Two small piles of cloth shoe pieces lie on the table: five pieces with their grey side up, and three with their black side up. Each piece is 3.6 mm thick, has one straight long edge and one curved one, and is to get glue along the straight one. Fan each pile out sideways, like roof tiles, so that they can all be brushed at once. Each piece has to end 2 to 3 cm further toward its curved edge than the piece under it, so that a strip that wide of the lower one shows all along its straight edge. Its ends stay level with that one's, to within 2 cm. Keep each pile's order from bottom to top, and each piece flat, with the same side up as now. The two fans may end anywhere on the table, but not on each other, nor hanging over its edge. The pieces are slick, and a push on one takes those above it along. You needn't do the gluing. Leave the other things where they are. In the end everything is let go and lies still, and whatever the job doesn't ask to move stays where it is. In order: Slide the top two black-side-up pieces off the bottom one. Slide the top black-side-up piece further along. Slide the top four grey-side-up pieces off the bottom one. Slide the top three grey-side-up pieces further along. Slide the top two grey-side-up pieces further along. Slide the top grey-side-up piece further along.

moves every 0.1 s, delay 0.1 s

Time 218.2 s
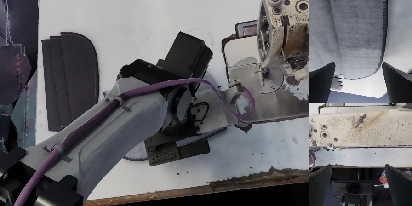C567 R551608324496587549600501507087 L471679301495599509520510403081

L502504499498504499500
L502507499498504499500
L503509499498503499500
L503510499
L503510498
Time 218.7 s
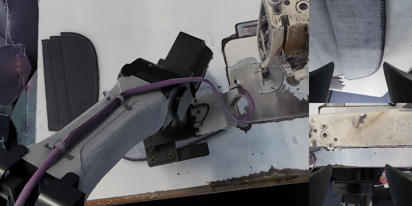C567 R551608324496587549600501507087 L471680302495599509518510402081

L503509497
L502508496
L501507495
L501507495
L501507495
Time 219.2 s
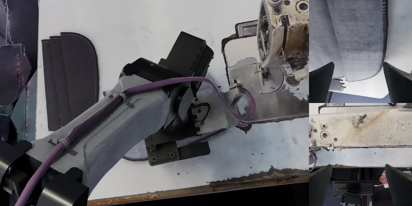C567 R551608324496587549600501507087 L472680303496599510518510402081

L501507494
L500506493
L500505494
L500503496
L500502498
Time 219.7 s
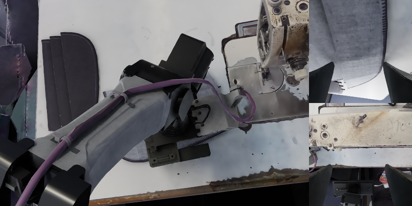C567 R551608324496587549600501507087 L472682302496600508517508402081

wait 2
L500500499
L500499499
L500498499
L500497499
L500496499
L500496500
L500495500
L500493500
L500492501
L501490503
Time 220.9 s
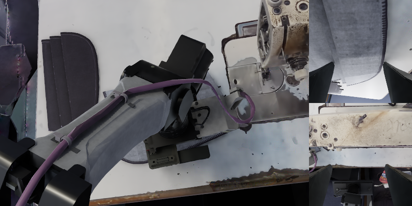C567 R551608324496587549600501507087 L471682301496600506517506402081

L501490504
L502490505
L502490506503500499505
L502491505503500499505
L502491504503500499500
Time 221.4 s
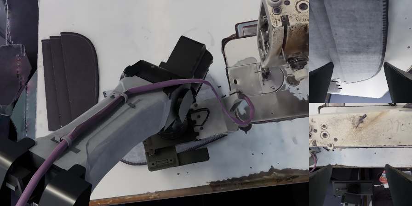C567 R551608324496587549600501507087 L471682300495600505517505402085

L502491503503500499500
L502491503503500499500
L502491503503500499500
L502491504503500499500
L502491504503500499500
L501492504
L501494504
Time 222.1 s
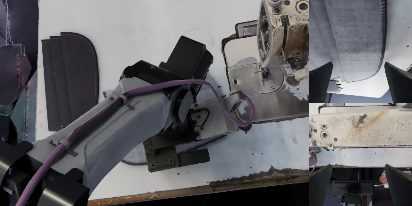C567 R551608324496587549600501507087 L471681300496600506517506402086

L501496503
L501497503
L501497503
L501498503
L501498504
L501498504
L501498503
hold
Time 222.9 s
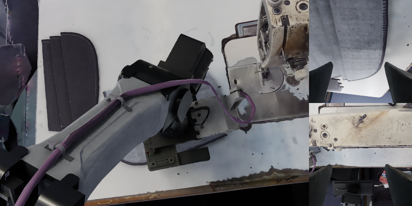C567 R551608324496587549600501507087 L472680301497600507517507402086

hold
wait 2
L502500498
L504499495
L504500495501500501500
L502500496
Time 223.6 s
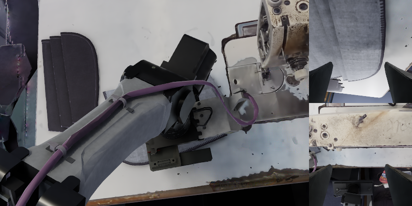C567 R551608324496587549600501507087 L473679300497600508515508401086

L501503497501498501500
L499506497502498501500
L499507498502498501500
L497509496
L495510494499498502500
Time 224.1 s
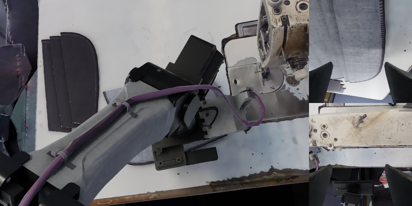C567 R551608324496587549600501507087 L475679302498599512515512402086

L494510495499498503500
L493510496498498503500
L492510497498498503500
L492510499497499502500
L492510502497499502500
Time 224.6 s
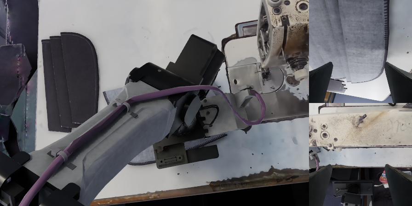C567 R551608324496587549600501507087 L476679302498599513516513402086

L494510501497499502500
L494509501498499502500
L495507501
L495507501
L495507500
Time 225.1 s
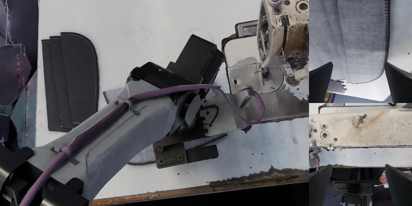C567 R551608324496587549600501507087 L475680302498599512516513402086

L495507501
L495506499
L496504499
L497502499
L498502499
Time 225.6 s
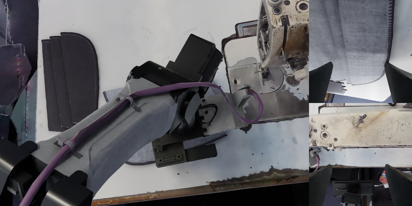C567 R551608324496587549600501507087 L474681303497599512516512402086

L499502499
L499502498
L499501498
L499501498
L499501498
L499501498
L499501498
L499501498
L499501498
L499501498
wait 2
L499501499499500500494
L499501499499500500494
L500502499499500500489
L500502499499500500493
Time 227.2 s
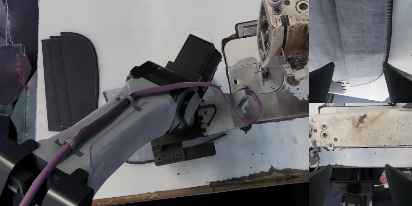C567 R551608324496587549600501507087 L474681303496599511516512402075

L500502499499500500490
L501501500500500500493
hold
hold
hold
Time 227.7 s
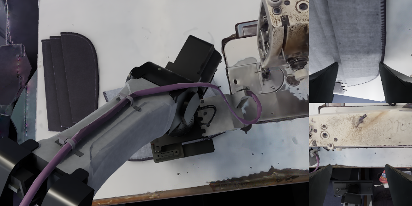C567 R551608324496587549600501507087 L474681303496599511516511402066

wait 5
L500500500500499500495
L500501500500498500495
L499500500500497500500
L499500500500496500500
L499500501500497500500
hold
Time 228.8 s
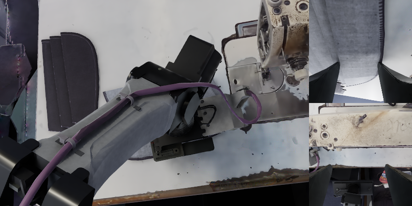C567 R551608324496587549600501507087 L474681303496599511517512402062

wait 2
L499500501500496500500
L499499501500494500500
L499499501500495500500
L499499501500496500500
L499499501500497500500
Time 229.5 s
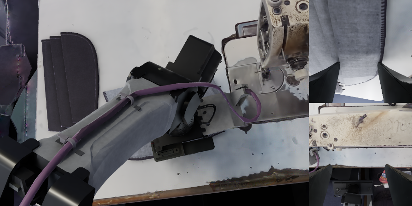C567 R551608324496587549600501507087 L474681303495599511519512403062

hold
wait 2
L500499501499497500506
L500498500499497500506
L500498500499498499510
L500498498499498499507
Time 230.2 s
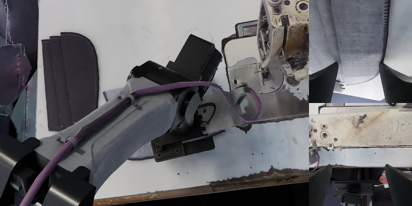C567 R551608324496587549600501507087 L473681303494599512520513403070

L501498498499498499510
L501498497499498499507
L501498497499498499510
L502499497498498498507
L502499496498498498504
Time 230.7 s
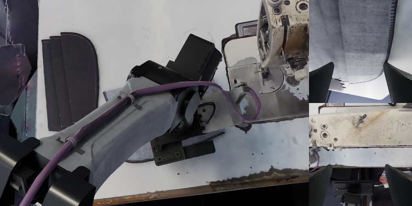C567 R551608324496587549600501507087 L473681304493599513520514403085

L503499496498498498500
L503499496498498498500
L503499497498499498500
L503499497498499498500
L503499498
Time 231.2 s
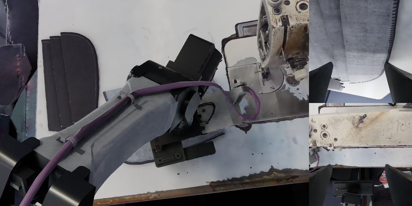C567 R551608324496587549600501507087 L473681302493599511521512403085

L502498501
L502497502
L500497503
L500497504
L500497504
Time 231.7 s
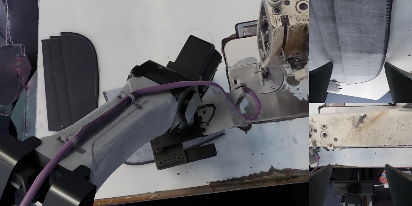C567 R551608324496587549600501507087 L473681302495599509522510403085

L500497504
L500497504
L500497504
L500498503
L499498502
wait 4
L500497500502500500500
L501495500503500499500
L501495500503500499500
L500496499
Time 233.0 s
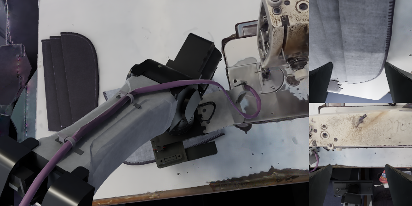C567 R551608324496587549600501507087 L474680303496599511522512403085

L500498499
hold
hold
hold
L500500498
L499501498
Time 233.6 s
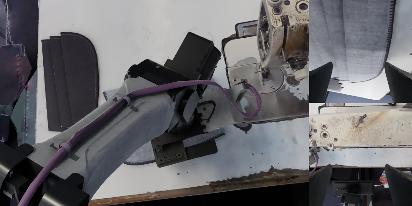C567 R551608324496587549600501507087 L474679303496599513522513403085

L499502497
L499503497
L499503497
L499503497
L499502498
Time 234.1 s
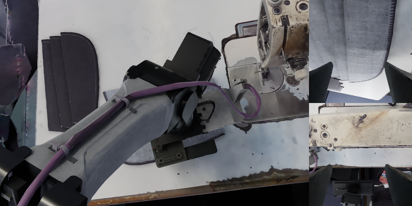C567 R551608324496587549600501507087 L474680303496599513522513403085

hold
hold
hold
L500500499500500500483
L500500500500500500483
L500500500500500500490
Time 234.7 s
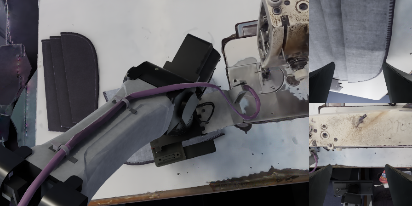C567 R551608324496587549600501507087 L473680302496599512522513403069

hold
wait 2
L501502500
L501504500
L501505499
L500506498
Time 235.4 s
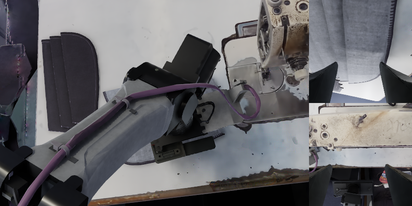C567 R551608324496587549600501507087 L474680303497599514523514404069

L500505498
L500504498
L500504498
L500504498
L500504498
L500503498
L500503499
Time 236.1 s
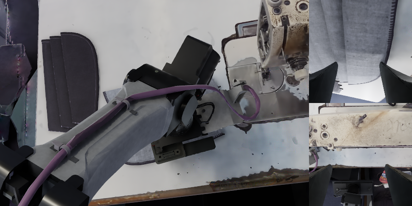C567 R551608324496587549600501507087 L474681303496599514523514404069

L500502499
L500502499
L500502499
L500502499
L500502499499500500508
L500502499499500500508
L500502499499500500505
L500502497
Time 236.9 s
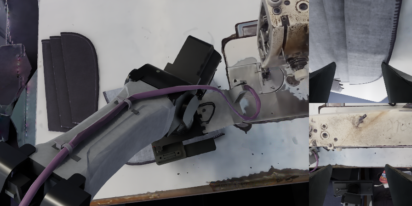C567 R551608324496587549600501507087 L473681303495599515523516404075

L500502497
L500502497
L500502497
L500502497
L500502497
L500502497
L500502497
L500502497
L500502497
L500502497
L500502497
L500501497
L500501497
L500500497
L500500497
L500499497
L500499497
L501499497
L501499497
L500499497
L500499497
L501499499
hold
L502499500
L503499501
L503499501
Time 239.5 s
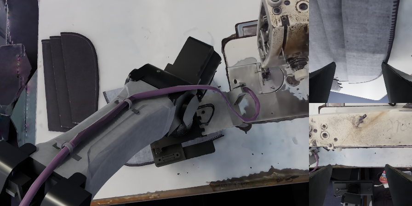C567 R551608324496587549600501507087 L473681302494599513522514404076

L502499502
L502499502
L502499502
L501498502
L501498502
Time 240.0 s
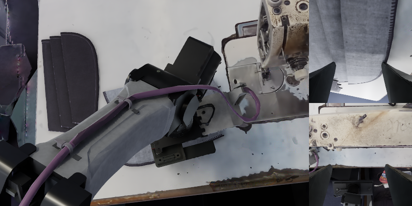C567 R551608324496587549600501507087 L473681302495599513523513403076

L501498502
L501498502
L501498502
L501498502
L501498502
L501498502
L500499502
hold
hold
L500499501500500500507
L500499501500500500507
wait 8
L500493500
L500486500
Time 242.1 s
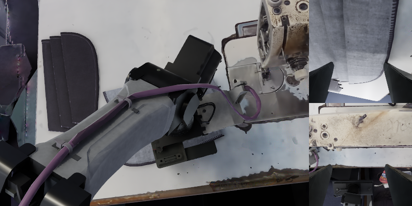C567 R551608324496587549600501507087 L473680302495599512522513403083

L501474502
L502464504503500499500
L503458507505501491500
L503457510505502483500
L501458512504503478500
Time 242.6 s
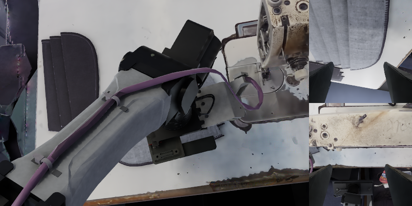C567 R551608324496587549600501507087 L473668302500599511524511403083

L501459514503505477500
L502462518502507476500
L503463521503508475500
L502465525503509474500
L502468526503509474500
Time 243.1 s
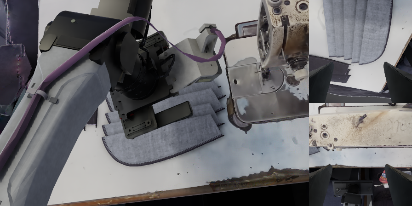C567 R551608324496587549600501507087 L471651310528595511527504404083

L503475525502510474500
L504479524503510474500
L506486516503508480500
L508492510504507487500
L508496504503505493500
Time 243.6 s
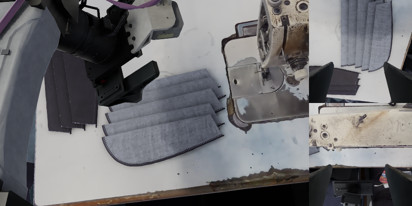C567 R551608324496587549600501507087 L470644317553585508521497402083

L505497503502503496500
L503499502501502497500
L502499502501502497500
hold
hold
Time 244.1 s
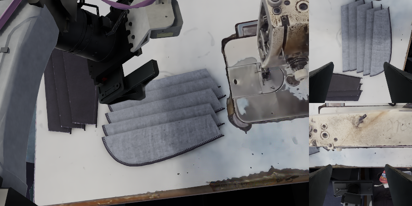C567 R551608324496587549600501507087 L471644318556583508518497402083

hold
hold
hold
hold
L493502504497492502500
L486503509494485503500
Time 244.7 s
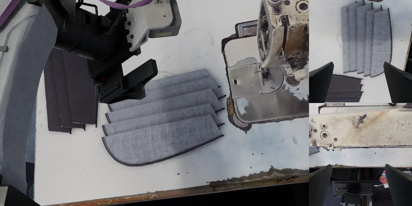C567 R551608324496587549600501507087 L471643319556582509520497402083

L477505516491479505500
L469507521490476506500
L465510522489474507500
L464511521489474507500
L464511520489474507500
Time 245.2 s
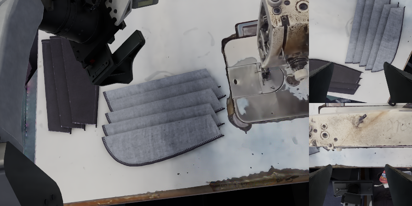C567 R551608324496587549600501507087 L460646328549586513547487412083

L464511520489474507500
L464512520488474507500
L465513519488474507500
L465515518488474508500
L465516517488474508500
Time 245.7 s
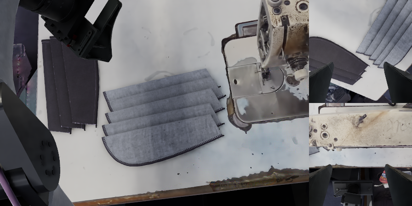C567 R551608324496587549600501507087 L448651339538591515571482432083

L465517516487473508500
L465519516487473508500
L466521516488473508500
L466522516488473508500
L468523515488473508500
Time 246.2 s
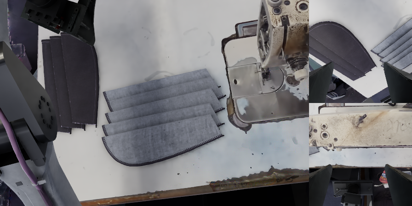C567 R551608324496587549600501507087 L436658348528595512589479459083

L468525515488473508500
L471528513488473508500
L474528512489475508500
L480522507491480507500
L484519505492482507500
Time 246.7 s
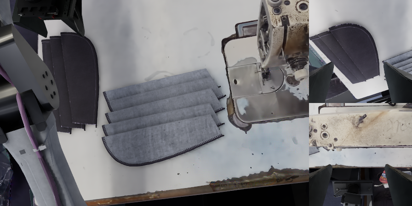C567 R551608324496587549600501507087 L428668354520598507597481485083

L487517504493484507500
L488517504494486507500
L489517502494487506500
L490515500494489505500
L491511499495491505500
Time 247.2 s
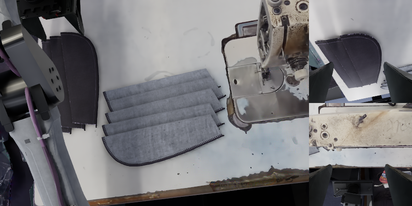C567 R551608324496587549600501507087 L426673357516599504599484500083

L492510499495490505500
L493511499494488506500
L493513500493487506500
L493515500493486506500
L494513501495489506500
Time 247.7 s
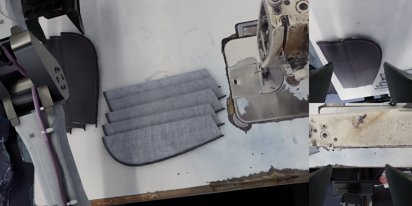C567 R551608324496587549600501507087 L425676357514599500598486513083

L494508499496492506500
L495503499497495505500
L495503499497497505500
L496505498497497504500
L496507498496498504500
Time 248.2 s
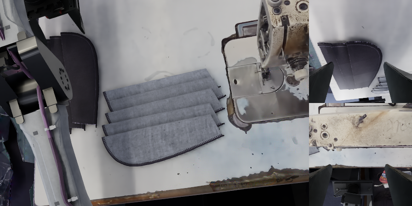C567 R551608324496587549600501507087 L424676358512599501598488517083

L497506498496498503500
L498503499498499502500
hold
hold
hold
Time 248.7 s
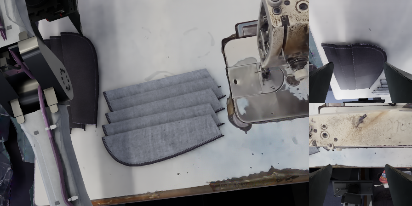C567 R551608324496587549600501507087 L423678357509600498598492519083

hold
L500502502
L500505502
L500508503
L500509504
L500509505
L500507506
L500505505
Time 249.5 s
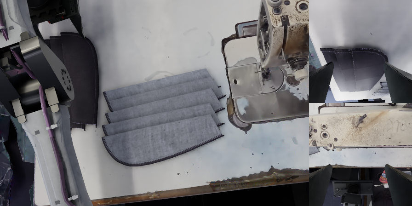C567 R551608324496587549600501507087 L423681357509600497598492519083

L499503505
L499502504
L499501504
L500501504
L500501504
L500501503
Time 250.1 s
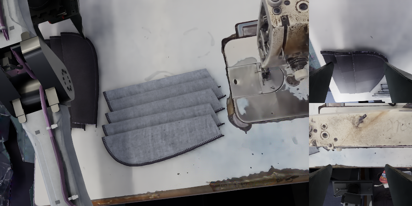C567 R551608324496587549600501507087 L423681358509600498598492519083

L500501502
hold
hold
L500501501500500500495
L500502501500500500495
L500502500500500500489
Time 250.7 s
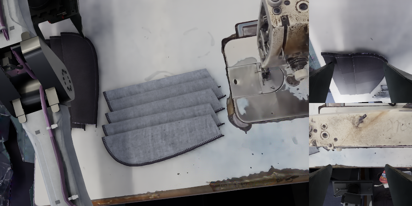C567 R551608324496587549600501507087 L422682358509600498598492519076

L501501500500500500491
L500500500500500500495
hold
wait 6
L500500500500500500494
L500500500500500500494
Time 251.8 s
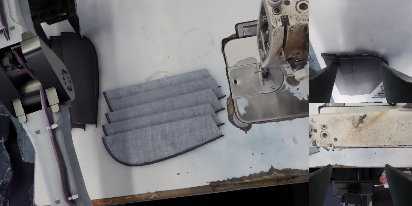C567 R551608324496587549600501507087 L422682358509600498598492519066

hold
hold
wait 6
L500500500500500500494
L500500500500500500494
hold
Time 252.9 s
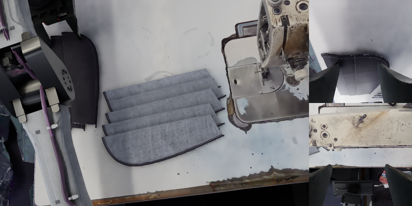C567 R551608324496587549600501507087 L422682358509600498598492519059

hold
hold
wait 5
L500500500500500500511
L500500500500500500511
L501500500500500500507
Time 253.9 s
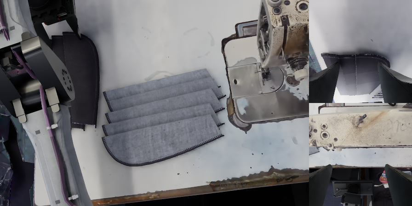C567 R551608324496587549600501507087 L422682358509600498598492519069

hold
hold
hold
L500490500500500500517
L501481498502500500517
L501481498502500500509
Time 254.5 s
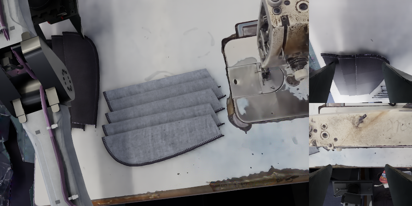C567 R551608324496587549600501507087 L422682358509600498598492519086

L500482499
L500482500
L500482500
L500482500
L500482500
L499483501503500501500
L499484502503500501500
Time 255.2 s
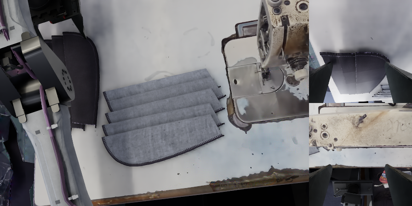C567 R551608324496587549600501507087 L423680358509600499598492519086

L500487502
L500494501
hold
L500503500
L500503500
